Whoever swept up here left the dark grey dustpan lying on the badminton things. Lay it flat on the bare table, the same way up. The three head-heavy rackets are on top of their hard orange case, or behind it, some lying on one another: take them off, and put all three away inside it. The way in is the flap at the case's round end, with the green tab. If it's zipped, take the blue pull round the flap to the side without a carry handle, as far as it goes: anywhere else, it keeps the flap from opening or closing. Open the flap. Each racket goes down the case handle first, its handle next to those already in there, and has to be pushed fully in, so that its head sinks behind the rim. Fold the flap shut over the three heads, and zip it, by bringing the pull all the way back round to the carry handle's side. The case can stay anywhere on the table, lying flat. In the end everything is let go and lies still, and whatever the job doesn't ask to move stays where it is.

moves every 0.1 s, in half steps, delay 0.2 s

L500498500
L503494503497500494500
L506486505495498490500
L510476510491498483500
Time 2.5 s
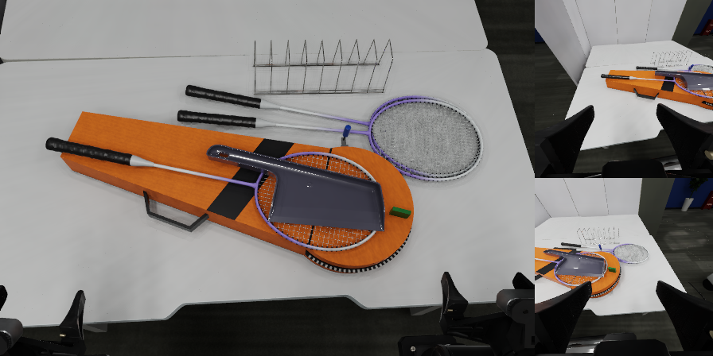C567 R580664279500552585600502499100 L425661275504547588600501494100

L516466515488498478500
L522458520485496469500
L526454527480494465500
L532452536477492460500
L538450544474492457500
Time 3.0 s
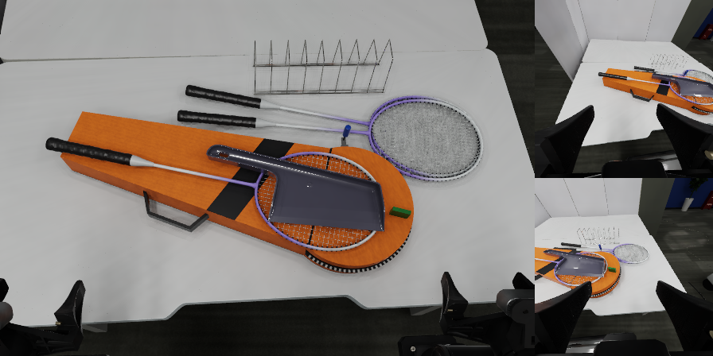C567 R580664279500552585600502499100 L427655279508553584599487498100

L546450554471490454500
L550452563467488453500
L558456573464486453500
L564464581462484453500
L571474588459480453500
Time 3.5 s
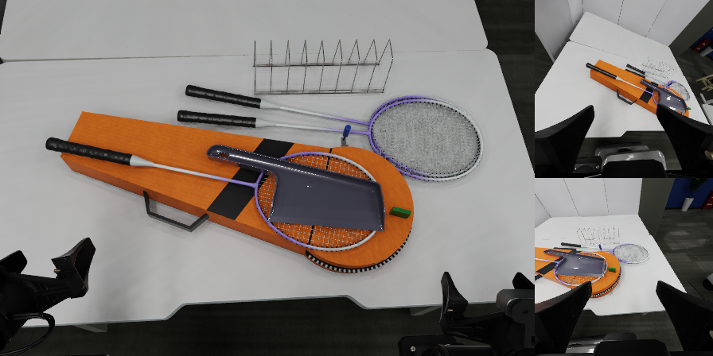C567 R580664279500552585600502499100 L435645290519565573591460511100

L576484595456476456500
L586496599455474458500
L590508600455474461500
L596522600453472462500
L600534598452472466500
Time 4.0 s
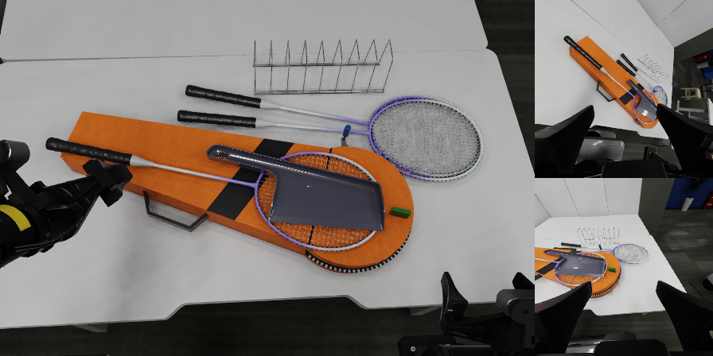C567 R580664279500552585600502499100 L449643310529577556573444539100

L604548594451472471500
L605558584454470473500
L603568574455470478500
L600576566455470480500
L596578559458472483500
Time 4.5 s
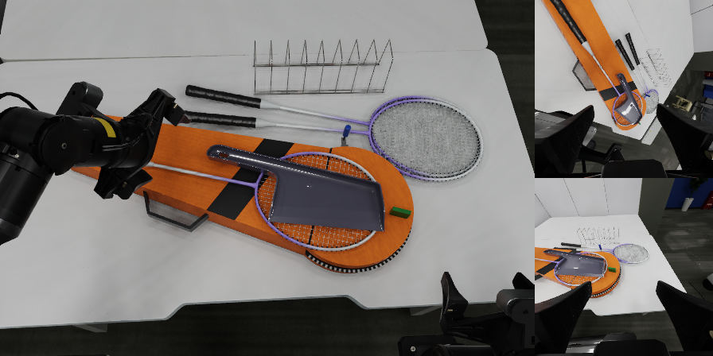C567 R580664279500552585600502499100 L469655329535587536552451570100

L589580548461474486500
L583578537464476489500
L576574527469478490500
L566566520473480494500
L554554512477484495500
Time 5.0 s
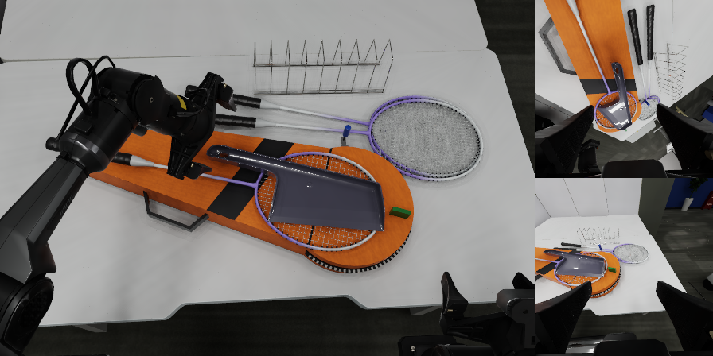C567 R580664279500552585600502499100 L485672340536591520534467588100

L543540507483488495500
L528526502487492496500
L518512498493496496500
L514502497
L511498497
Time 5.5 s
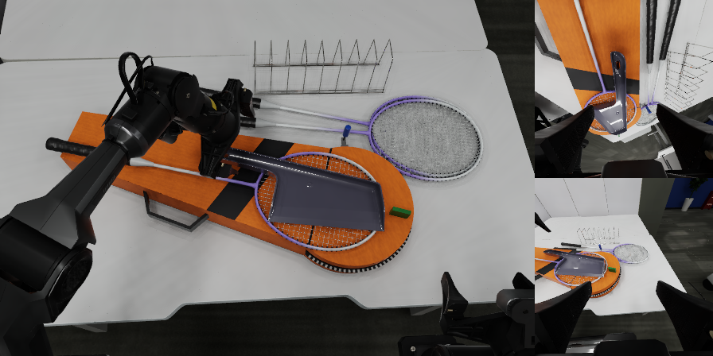C567 R580664279500552585600502499100 L492681342536592513526476594100

L510498495
L510500495
L510500495
L508500497
L506500497
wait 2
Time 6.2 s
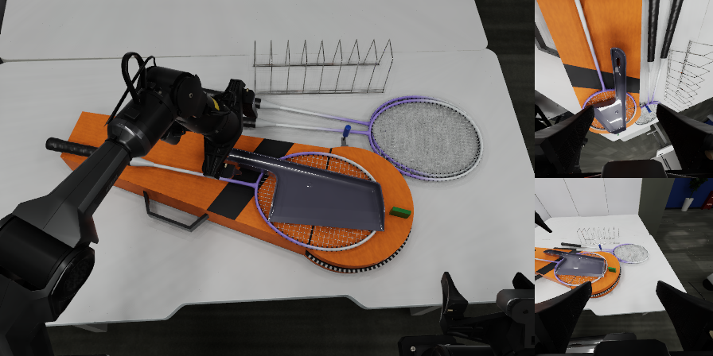C567 R580664279500552585600502499100 L493681342537592513525477594100

hold
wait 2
L510528501494500503469
L521556503487498505469
L527576503485498505481
L526580502482498505481
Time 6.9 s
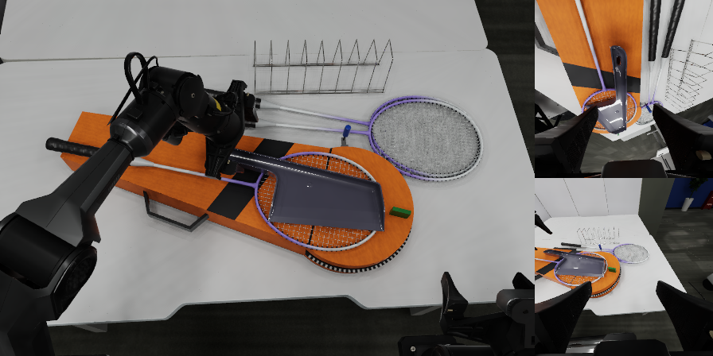C567 R580664279500552585600502499100 L495684342537592511525479595072

L526574502483500503483
L520556502489500503491
L516540501492500503500
L511530500493500502500
L511528500
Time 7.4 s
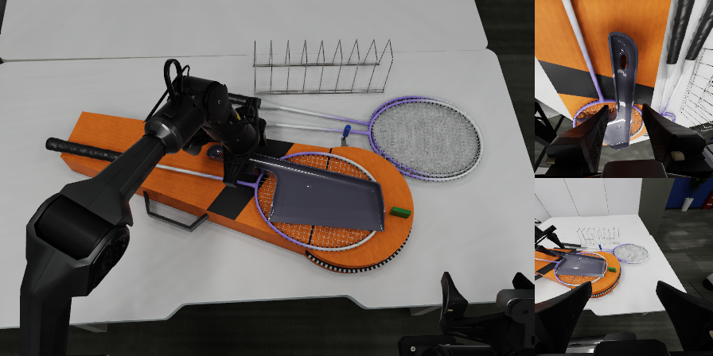C567 R580664279500552585600502499100 L499699342534594501525490596052

L506518500
L504510501
L501502501500500500460
L501500501500500500460
L501498501500500500462
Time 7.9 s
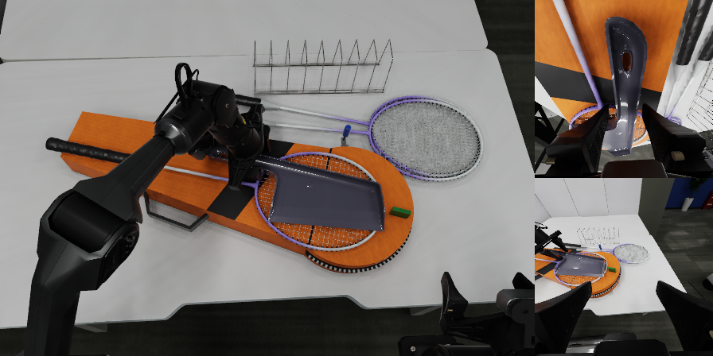C567 R580664279500552585600502499100 L500702342533594498525493597039

L501498501500500500471
L501498501500498500471
L500500500500498500471
L497476500504500498490
L496452499511500497490
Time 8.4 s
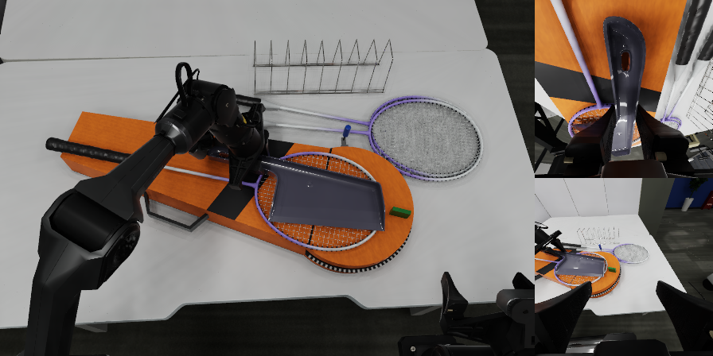C567 R580664279500552585600502499100 L501702342533594498525493597030

L476428488511500497490
L458404480513500495490
L464424486511500497490
L477452495507500498490
L486480501
